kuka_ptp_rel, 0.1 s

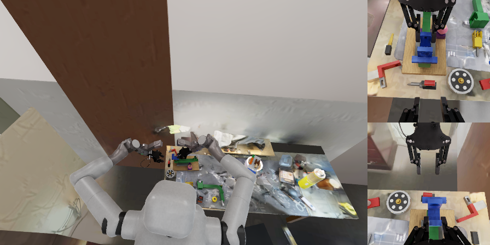R joints 78 27 -91 -65 43 14 58, 492 24 123, -7 69 -72, 99 11 0, 20. L joints -82 55 101 -85 -52 13 -51, 467 142 105, 7 -68 -73, -99 -14 4, 34. Camera -102 -39 1193, 65 4 -76, 8 -100 2

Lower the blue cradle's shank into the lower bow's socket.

R: PTP_REL {A1 -0.15, A2 0.02, A3 -0.04, A4 0.02, A5 -0.04, A6 -0.09, A7 -0.11}
R: GRIP(6.9)
L: GRIP(34.5)
